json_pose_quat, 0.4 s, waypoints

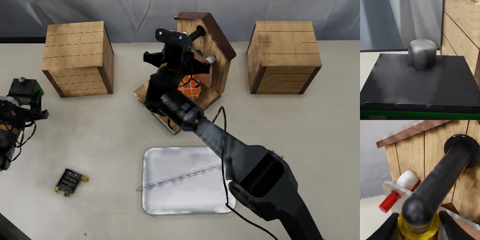R 514 3 232, 87 -21 -46, -24 -97 0, 28. L 466 464 97, 97 -3 -24, -4 -100 -4, 64. Camera 4 6 852, 45 0 -89, 0 -100 -1
{"right": {"position": [0.514, 0.003, 0.232], "rotation": [0.062, 0.847, -0.102, 0.518], "gripper": 0.028}, "left": {"position": [0.466, 0.464, 0.097], "rotation": [0.004, -0.787, 0.030, -0.617], "gripper": 0.064}}

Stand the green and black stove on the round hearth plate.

{"right": {"gripper": 0.020}, "left": {"position": [0.463, 0.409, 0.121], "rotation": [-0.003, -0.770, 0.108, -0.629], "gripper": 0.054}}
